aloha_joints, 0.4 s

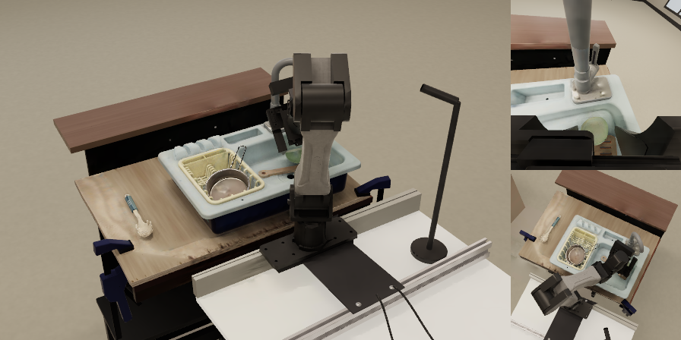R joints -30 71 27 1 -8 -18, 267 -143 70, 70 -25 -67, -21 -97 14, 73. Camera -832 593 911, 72 -40 -57, -49 -87 0
[-0.524, 1.235, 0.471, 0.019, -0.137, -0.312, 0.99]

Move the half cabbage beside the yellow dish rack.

[-0.522, 1.308, 0.475, 0.070, -0.142, -0.292, 0.99]
